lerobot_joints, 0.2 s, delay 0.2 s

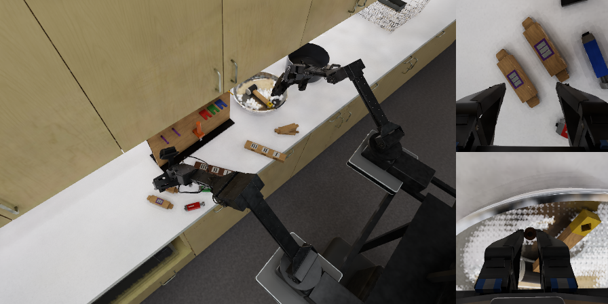R joints -16 64 -33 -165 -47 -45, 591 -423 35, 27 12 -95, -33 94 2, 15. L joints 2 47 -10 21 29 6, 579 355 99, 41 19 -89, -27 -91 -32, 63. Camera 85 525 1132, 35 -39 -86, -75 -67 0
{"right_j1.pos": -15.5, "right_j2.pos": 64.4, "right_j3.pos": -32.8, "right_j4.pos": -164.9, "right_j5.pos": -46.7, "right_j6.pos": -45.1, "right_grip.pos": 23, "left_j1.pos": 2.3, "left_j2.pos": 46.6, "left_j3.pos": -10.1, "left_j4.pos": 21.2, "left_j5.pos": 29.1, "left_j6.pos": 5.6, "left_grip.pos": 97}

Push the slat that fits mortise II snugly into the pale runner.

{"right_j1.pos": -15.5, "right_j2.pos": 64.4, "right_j3.pos": -32.8, "right_j4.pos": -164.9, "right_j5.pos": -46.7, "right_j6.pos": -45.1, "right_grip.pos": 0, "left_j1.pos": 6.4, "left_j2.pos": 48.9, "left_j3.pos": -12.9, "left_j4.pos": 14.1, "left_j5.pos": 31.3, "left_j6.pos": -4.6, "left_grip.pos": 98}
